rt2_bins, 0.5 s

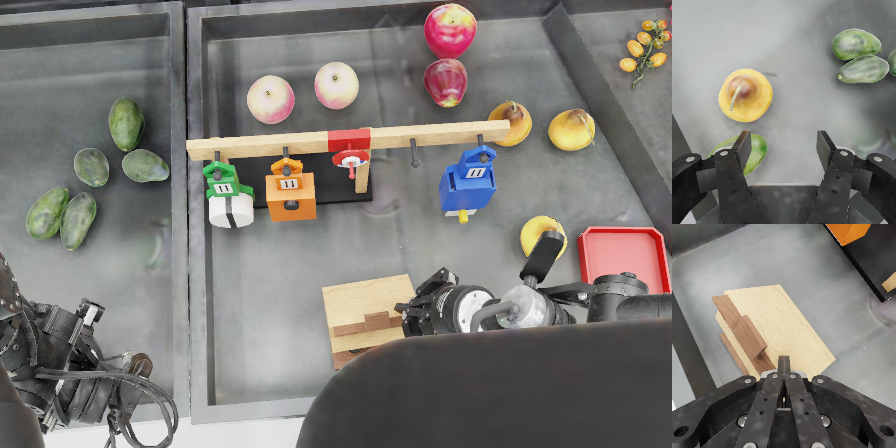R 289 -55 123, 23 46 -86, 90 -44 1, 0. L 260 435 109, 37 38 -84, 88 -44 19, 65. Camera 101 48 1053, 33 0 -94, -1 -100 0

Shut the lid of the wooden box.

0 106 126 107 128 128 128 255 115 147 119 151 134 91 63
